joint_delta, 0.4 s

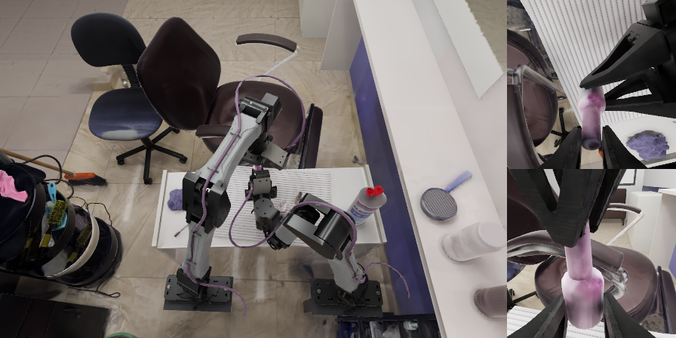R joints 54 118 38 78 45 1, 356 50 142, 99 14 -3, 14 -99 1, 25. L joints -26 122 124 -92 -1 85, 365 53 204, 3 1 -100, -93 36 -2, 15. Camera -82 35 974, 47 3 -88, 3 -100 -2

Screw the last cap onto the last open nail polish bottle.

R501500499501500499527 L500499498500501499485
